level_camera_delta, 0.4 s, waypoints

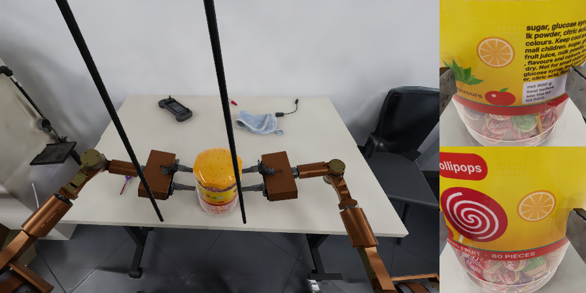R 80 559 408, -97 24 1, 1 1 100, 62. L -90 558 410, 97 25 -1, -1 0 -100, 60. Base. Camera 679, 0 70 71, 100 0 0

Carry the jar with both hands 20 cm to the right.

R495496501500500500499 L507495500500499500499 B500500500
